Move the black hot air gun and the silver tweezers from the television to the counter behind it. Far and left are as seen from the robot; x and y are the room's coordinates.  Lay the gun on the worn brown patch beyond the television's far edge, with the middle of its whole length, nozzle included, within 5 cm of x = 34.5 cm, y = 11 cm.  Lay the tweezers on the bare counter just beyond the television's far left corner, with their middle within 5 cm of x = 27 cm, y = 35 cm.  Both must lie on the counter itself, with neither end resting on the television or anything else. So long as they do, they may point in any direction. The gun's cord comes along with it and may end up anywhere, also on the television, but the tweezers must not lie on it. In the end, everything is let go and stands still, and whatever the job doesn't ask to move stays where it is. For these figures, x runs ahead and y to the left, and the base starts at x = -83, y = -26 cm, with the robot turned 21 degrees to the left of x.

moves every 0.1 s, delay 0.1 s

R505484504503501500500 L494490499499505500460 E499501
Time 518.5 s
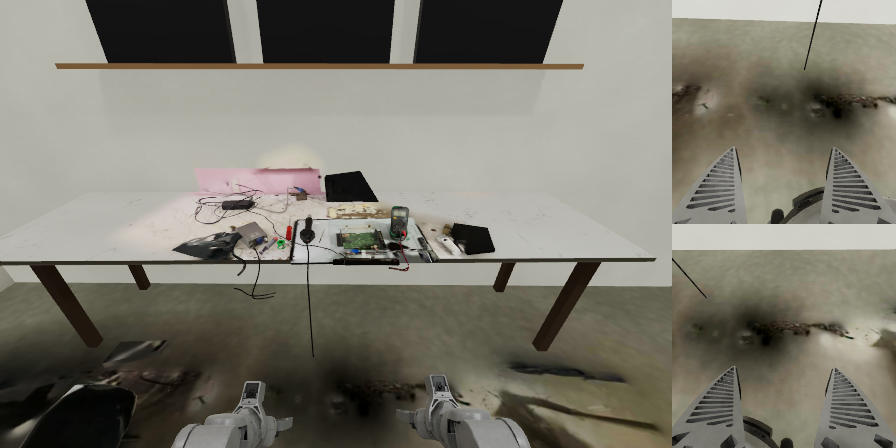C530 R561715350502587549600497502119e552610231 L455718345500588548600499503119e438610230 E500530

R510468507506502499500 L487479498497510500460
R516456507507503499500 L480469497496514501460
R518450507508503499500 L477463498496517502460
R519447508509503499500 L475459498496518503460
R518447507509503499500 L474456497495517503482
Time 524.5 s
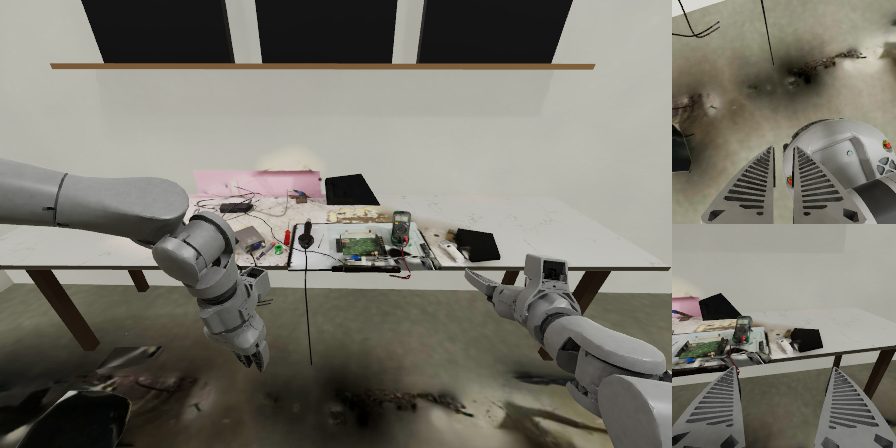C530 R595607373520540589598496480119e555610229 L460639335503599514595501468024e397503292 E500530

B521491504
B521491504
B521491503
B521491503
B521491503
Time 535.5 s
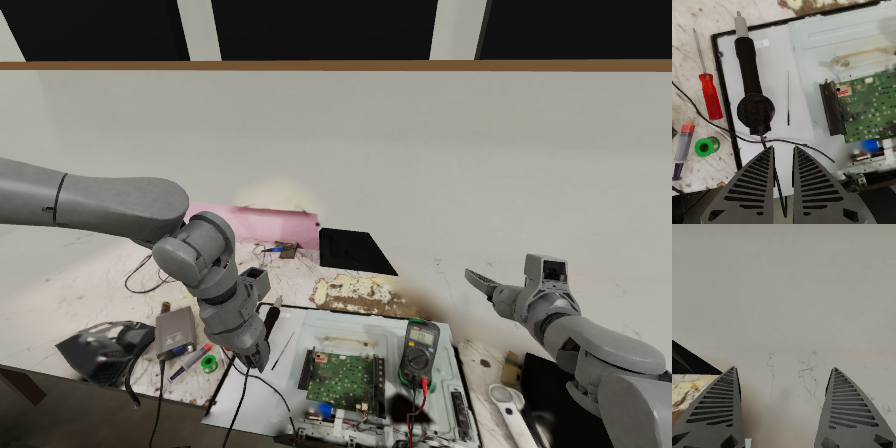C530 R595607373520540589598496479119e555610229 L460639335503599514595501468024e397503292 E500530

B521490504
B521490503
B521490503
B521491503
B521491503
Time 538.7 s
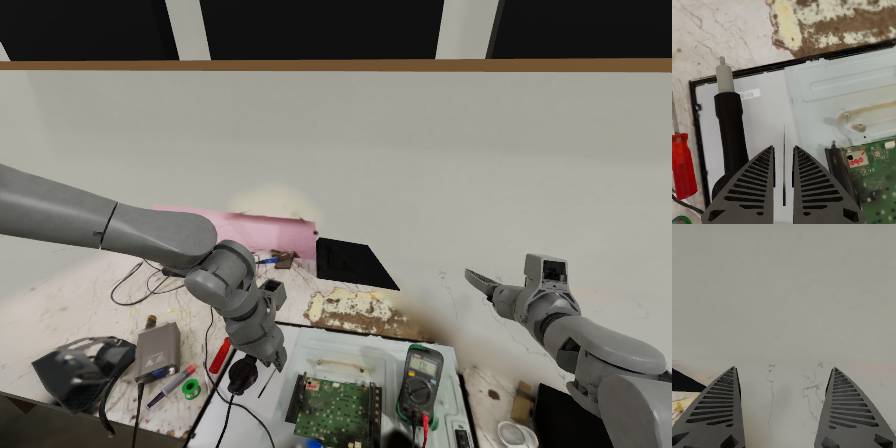C530 R595607373520540589598496479119e555610229 L467652344506598520594501466024e404508301 E500530

L500502501
L500503501500499501500
L501502501e506498504
L501502500
L500501500
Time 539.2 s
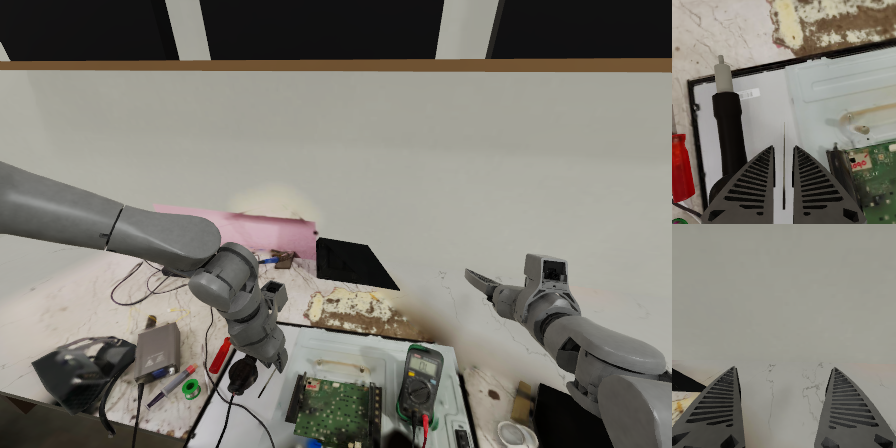C530 R595607373520540589598496479119e555610229 L467653344505598520594502467024e405509302 E500530

L500502500
L500502500
L499503500
L499503500
L500500500
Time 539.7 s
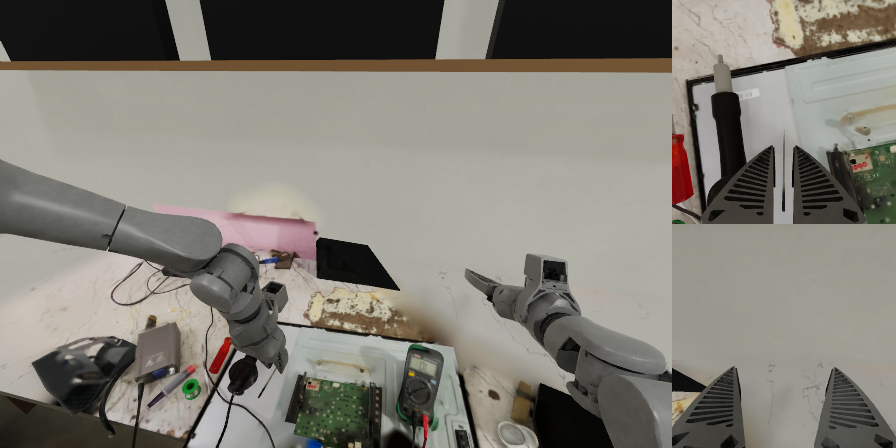C530 R595607373520540589598496479119e555610229 L467654345505598520594502467024e406509303 E500530

hold
L500499500
L499498500
L499498499
L499498499
L499499498500500500476
L499499498500500500476
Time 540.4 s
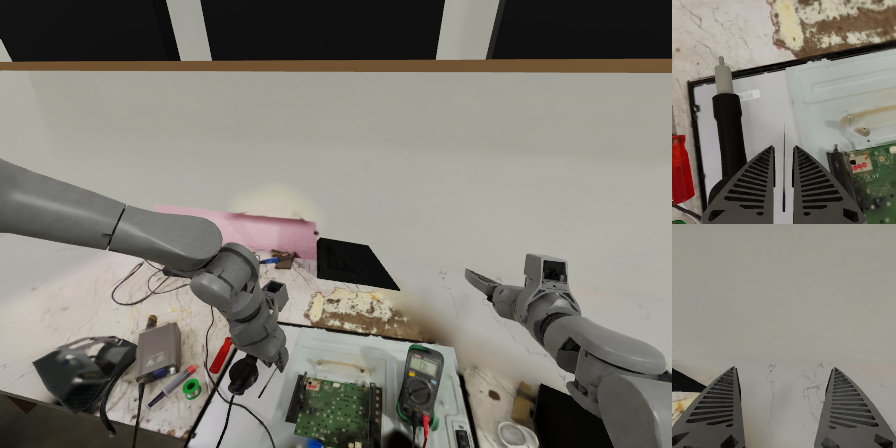C530 R595607373520540589598496479119e555610229 L467653345505598521594502467015e406508303 E500530

L499500499500500500494
hold
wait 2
L500494500
L500488500
L500477502500501501499
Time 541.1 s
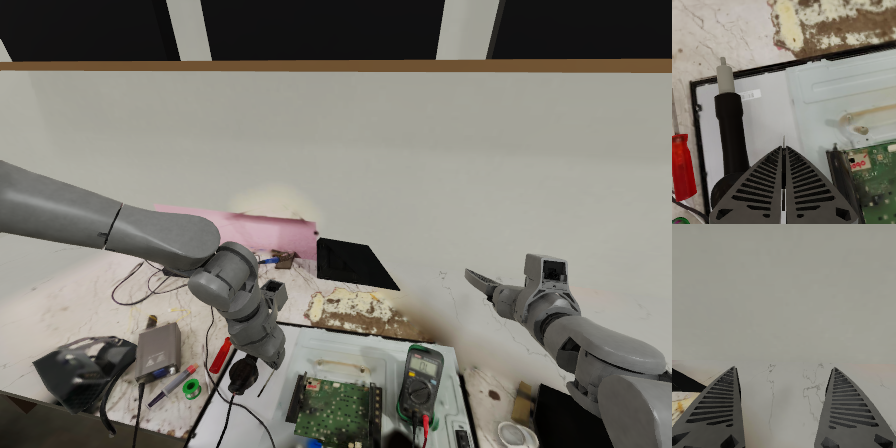C530 R595607373520540589598496479119e555610229 L467652345505598521594502467001e405507302 E500530

L501468505
L503465517502503503499
L503466526503504505499e522472504
L504468536504505507499e532472509
L505468542504506508499
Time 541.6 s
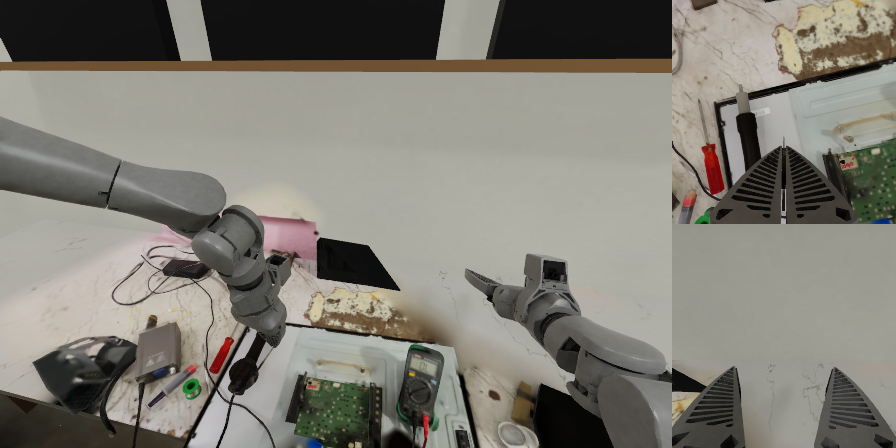C530 R595607373520540589598496479119e555610229 L467637351500597523593508464001e410498301 E500530

L506470543504506507499
L506472542503505506499
L506477534502504505499
L505481527502503504499
L504490513
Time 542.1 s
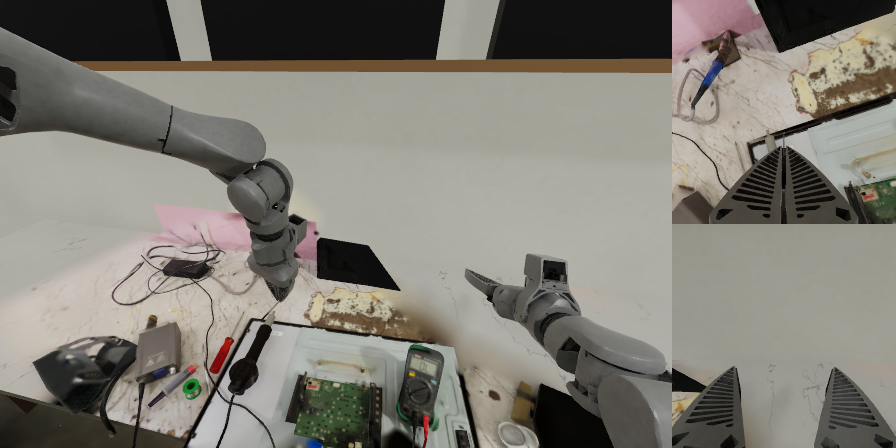C530 R595607373520540589598496479119e555610229 L468624371491595529588521457001e424490305 E500530

L504496504
L504499500
L504500499
L504500499
L504500499
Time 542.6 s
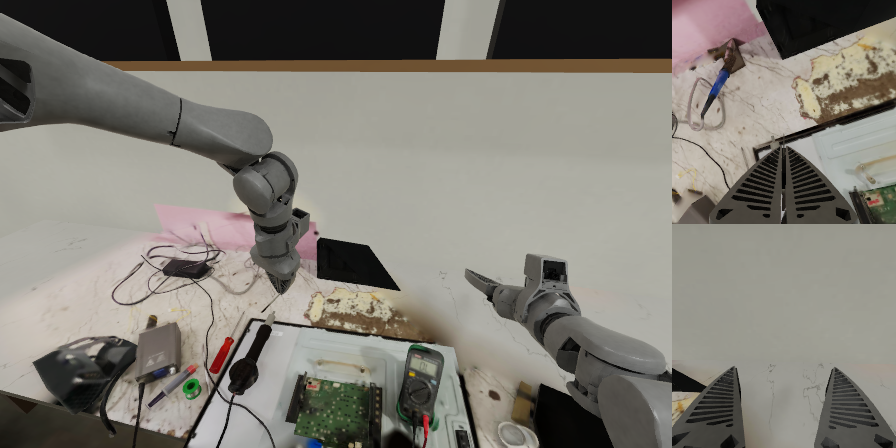C530 R595607373520540589598496479119e555610229 L468622374490595530587523457001e426489306 E500530

L502500499
hold
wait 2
L500503504e503502503
L498510513e508507507
L493521524500500502499e516514513
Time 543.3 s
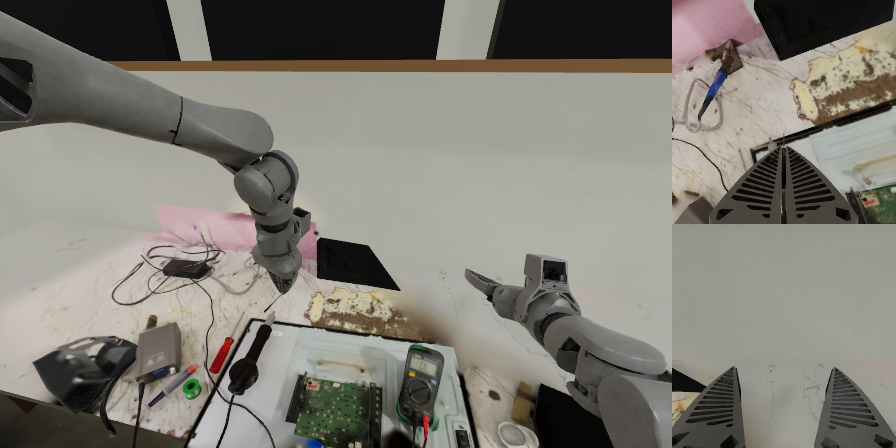C530 R595607373520540589598496479119e555610229 L469623375491595530587522456001e428490306 E500530

L489532532e523522518
L487539537501501503499e528527520
L486541539501501504499e531532520
L489540539502502504499e533535518
L489539535501504505499e533536515
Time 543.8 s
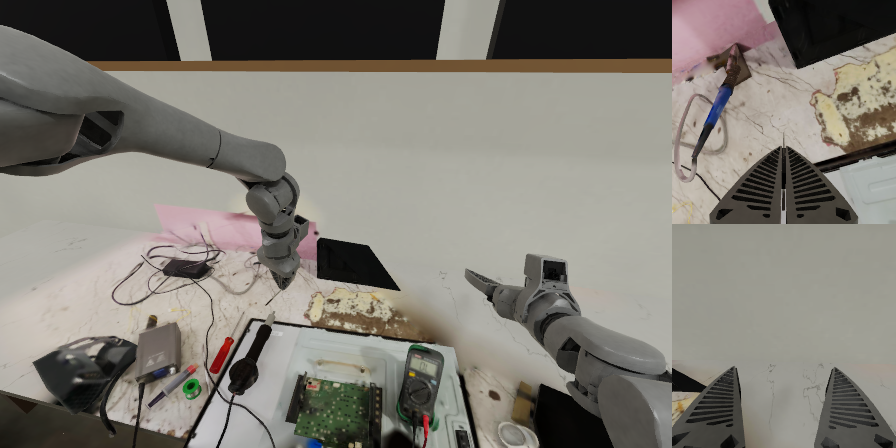C530 R595607373520540589598496479119e555610229 L464637393488594532586526456001e439501314 E500530

L492534531501504504499e531535512
L494528524501504504499e527531508
L496521517501504504499e520524505
L499514510501502502499e513516503
L498508502e506508501
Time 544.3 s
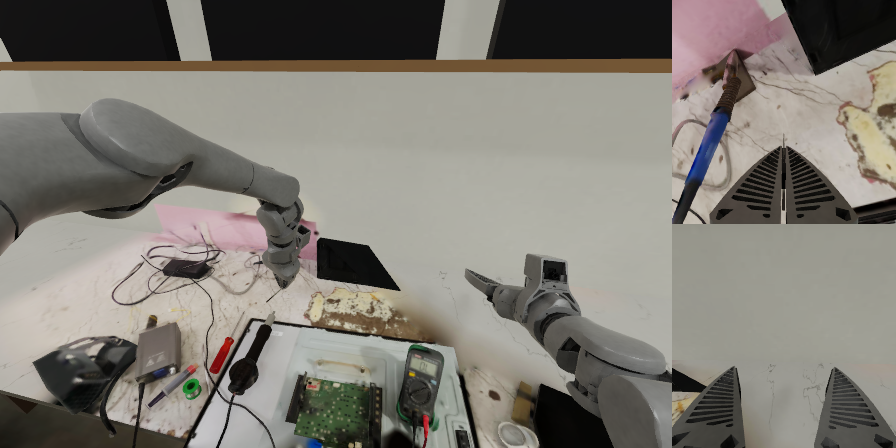C530 R595607373520540589598496479119e555610229 L460650407484592535582532452001e452514319 E500530

L500503501
L500502501
hold
hold
hold
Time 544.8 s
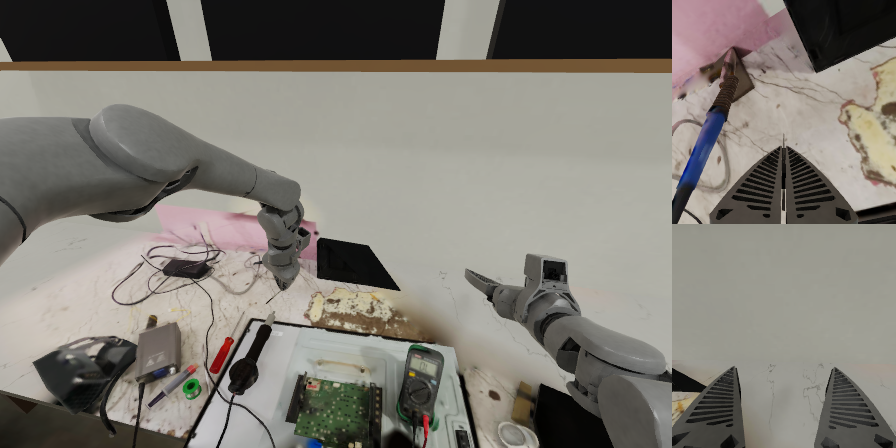C530 R595607373520540589598496479119e555610229 L460651407484592535581532452001e453516319 E500530

hold
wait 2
L500507501499501500499
L501512502
L501511501
L500508499
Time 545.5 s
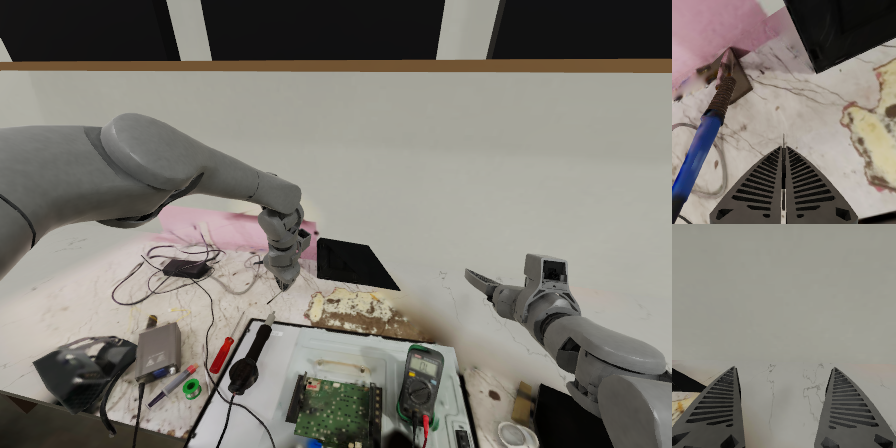C530 R595607373520540589598496479119e555610229 L460653408485592535581532451001e454518319 E500530

L499506499
L499504500500500501514
L499502500500500501513
L499501500500500501510
L498501500
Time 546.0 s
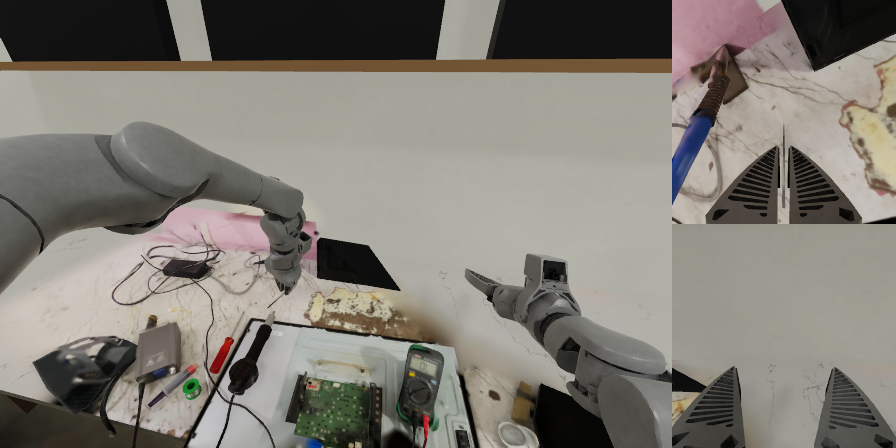C530 R595607373520540589598496479119e555610229 L461655408484592535581532451012e455520319 E500530

L498501500
L497501499
L498494498
L499487497
L501472495500499499518
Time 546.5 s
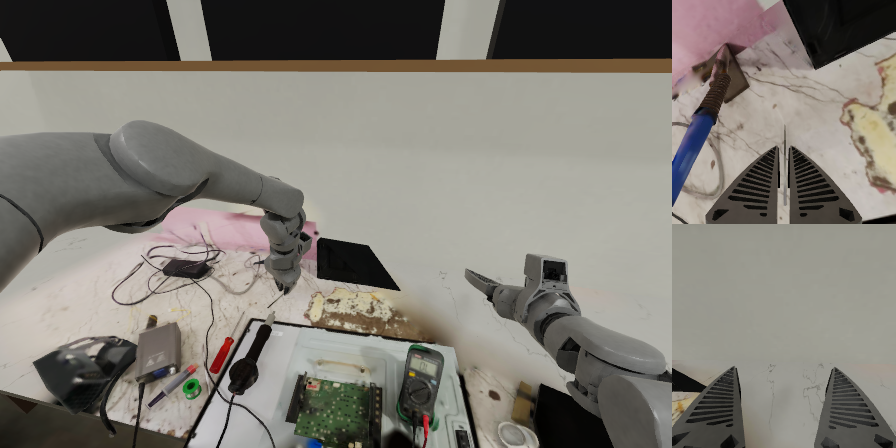C530 R595607373520540589598496479119e555610229 L460654407483592535581533451012e454518319 E500530

L502462493500498498518
L502459485501494496536
L503460477501491494528
L503463470502489493514
L504464467502488492500
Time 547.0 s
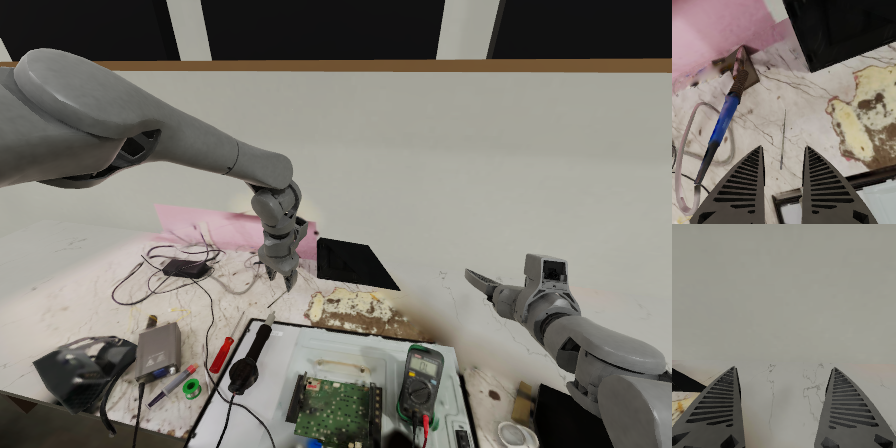C530 R595607373520540589598496479119e555610229 L461638397485593533587528459054e445503316 E500530

L503477481502493495500
L502488498502498498500
L502497502
L502498501
L503498501
